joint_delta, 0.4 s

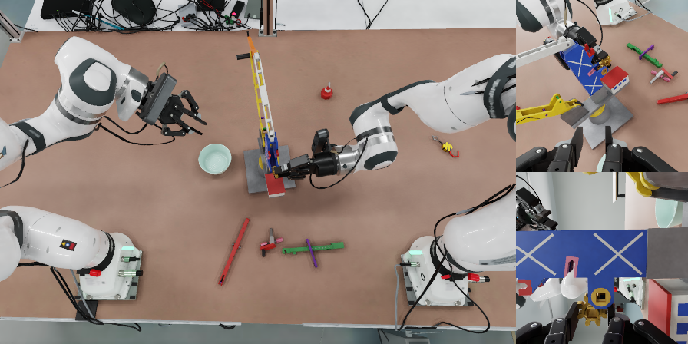R joints -4 23 43 -148 112 109 -81, 225 -24 201, -20 98 0, 0 0 -100, 35. L joints -16 -27 -11 -150 -59 119 130, 313 196 317, -15 -71 -69, -86 43 -26, 28. Camera -124 9 1060, 38 3 -93, 2 -100 -3

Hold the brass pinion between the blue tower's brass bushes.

R502534493519485511498465 L500500500500500500500501
